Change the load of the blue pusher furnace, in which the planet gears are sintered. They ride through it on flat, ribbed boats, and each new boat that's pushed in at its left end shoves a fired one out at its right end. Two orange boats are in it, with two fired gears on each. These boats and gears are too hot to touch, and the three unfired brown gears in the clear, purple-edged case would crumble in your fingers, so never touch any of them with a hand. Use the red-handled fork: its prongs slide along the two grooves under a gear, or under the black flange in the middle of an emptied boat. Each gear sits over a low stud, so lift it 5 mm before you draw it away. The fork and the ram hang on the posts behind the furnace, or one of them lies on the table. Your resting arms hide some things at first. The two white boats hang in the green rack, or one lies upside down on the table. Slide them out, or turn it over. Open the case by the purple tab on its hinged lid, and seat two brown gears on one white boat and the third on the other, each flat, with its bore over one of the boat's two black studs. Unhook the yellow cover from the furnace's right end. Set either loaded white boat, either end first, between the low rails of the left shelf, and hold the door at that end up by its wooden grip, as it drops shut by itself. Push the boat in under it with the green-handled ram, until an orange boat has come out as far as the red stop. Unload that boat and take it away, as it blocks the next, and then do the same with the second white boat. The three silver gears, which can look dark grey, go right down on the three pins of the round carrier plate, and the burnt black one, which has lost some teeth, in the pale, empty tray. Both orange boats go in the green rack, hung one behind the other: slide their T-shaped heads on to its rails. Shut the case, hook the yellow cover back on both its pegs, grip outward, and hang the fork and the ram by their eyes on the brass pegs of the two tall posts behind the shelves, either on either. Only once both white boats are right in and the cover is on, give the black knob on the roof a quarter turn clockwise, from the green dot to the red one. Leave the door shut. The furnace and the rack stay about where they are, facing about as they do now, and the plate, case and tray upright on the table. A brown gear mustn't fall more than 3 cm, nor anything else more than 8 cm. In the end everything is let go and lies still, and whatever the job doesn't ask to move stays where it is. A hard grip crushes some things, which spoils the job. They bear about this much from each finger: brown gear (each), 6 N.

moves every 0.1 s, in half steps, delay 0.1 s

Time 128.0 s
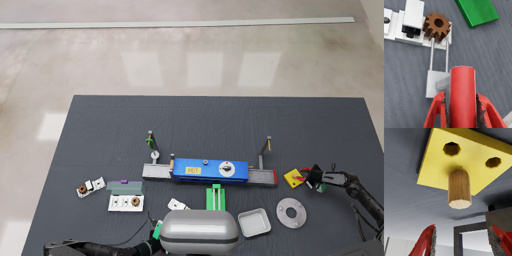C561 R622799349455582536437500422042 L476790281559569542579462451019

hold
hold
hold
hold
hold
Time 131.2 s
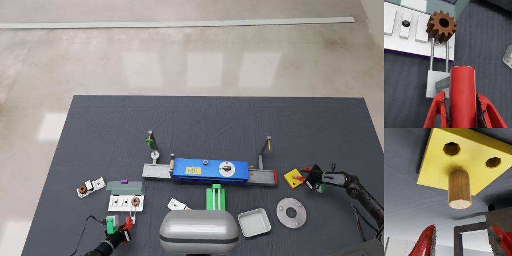C561 R622799349455582536437500422042 L427791293529569566593462499019

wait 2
L501506496
L504510493
L504514491
L505516489
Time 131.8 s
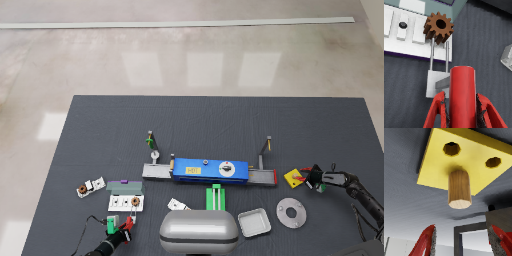C561 R622799349455582536437500422042 L428791292530568566592462498019

L500516490
L500514490
L500514490
L502512492
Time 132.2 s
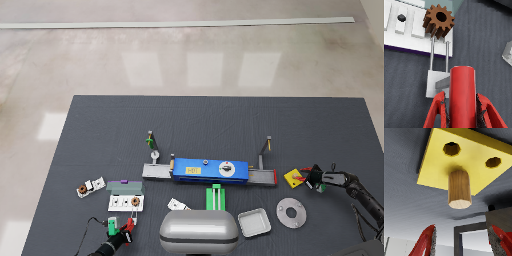C561 R622799349455582536437500422042 L428793291530568566592462498019

L500512492
L499508494
L499508496
L500510500
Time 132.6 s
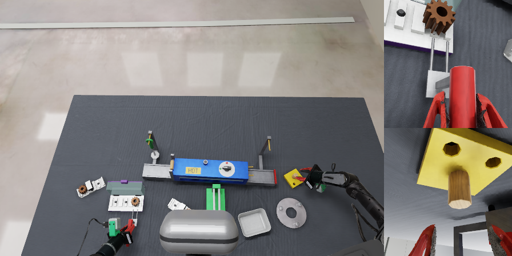C561 R622799349455582536437500422042 L429794291530569566592461498019

L500510500
L500508500500500500490
L498508500
L498508500
